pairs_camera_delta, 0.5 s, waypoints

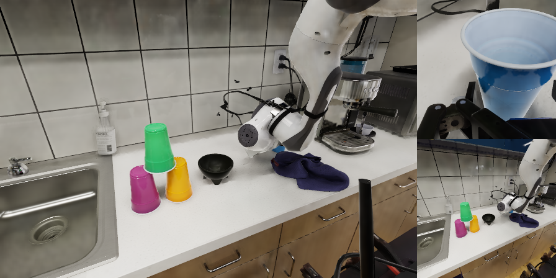R 302 5 914, 55 4 83, 80 24 -54, 87. Camera 451, -1 -90 -43

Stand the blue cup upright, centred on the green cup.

position x=+7 y=-1 z=+18 rotation rx=-0.2 ry=-0.1 rz=+0.5 grip=-14
